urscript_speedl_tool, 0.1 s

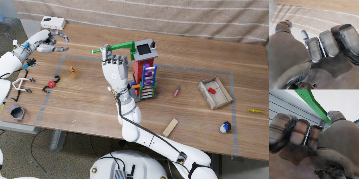R -102 697 562, -2 0 100, -1 100 0, 12, tips -45 -152 230, -44 -170 230, -20 -143 134, 1 -143 131, 21 -149 124. L -299 772 644, 77 63 8, -9 -1 100, 30, tips -66 146 219, -65 184 219, -32 149 122, -11 151 120, 9 156 112. Camera 1116, 0 88 48, 100 0 0

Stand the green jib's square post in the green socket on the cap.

speedl(in_tool([0.001, 0.019, -0.002, 0.00, 0.00, 0.00]), a=5) # right
rq_move(242) # right
set_thumb([0.000, 0.000, 0.000]) # right
set_index([0.000, 0.000, 0.000]) # right
set_middle([0.000, 0.000, 0.000]) # right
set_ring([0.000, 0.000, 0.000]) # right
set_little([0.000, 0.000, 0.000]) # right
speedl(in_tool([0.000, 0.000, 0.000, 0.00, 0.00, 0.00]), a=5) # left
rq_move(169) # left
set_thumb([0.000, 0.000, 0.000]) # left
set_index([0.000, 0.000, 0.000]) # left
set_middle([0.000, 0.000, 0.000]) # left
set_ring([0.000, 0.000, 0.000]) # left
set_little([0.000, 0.000, 0.000]) # left
